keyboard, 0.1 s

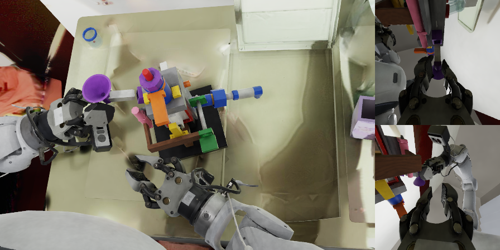R -248 661 176, -82 -2 57, -56 18 -81, 22. L -303 632 294, 95 -25 20, -21 -2 98, 18. Camera 847, -21 92 34, 97 23 0

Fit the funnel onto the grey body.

R> x1 L> x18
